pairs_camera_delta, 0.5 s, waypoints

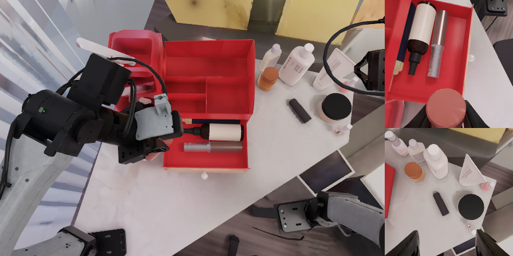R 345 -117 532, -5 -23 97, 99 -12 2, 49. L -61 28 565, 60 23 77, 14 91 -39, 25. Camera 798, 0 -28 -96

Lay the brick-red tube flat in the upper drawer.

R: position x=+0 y=+0 z=+0 rotation rx=+0.0 ry=+0.0 rz=-0.1 grip=-1 | L: position x=+62 y=+6 z=+25 rotation rx=-3.7 ry=-9.3 rz=+11.7 grip=-5
